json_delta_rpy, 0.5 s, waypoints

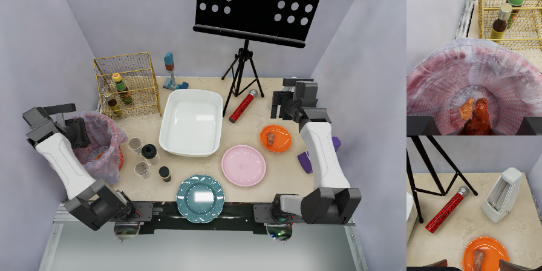R 341 -308 230, 75 1 -67, 0 -100 -1, 74. L 209 452 208, 58 8 -81, 17 -99 3, 34. Camera -169 -5 954, 49 1 -87, 1 -100 0

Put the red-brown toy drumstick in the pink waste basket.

{"right": {"position": {"x": -0.1, "y": 0.0, "z": -0.2}, "rotation": {"roll": 0.0, "pitch": 0.1, "yaw": 0.1}}, "left": {"position": {"x": 2.2, "y": -5.9, "z": -107.0}, "rotation": {"roll": -1.4, "pitch": 5.7, "yaw": -0.2}, "grip": 0.00}}
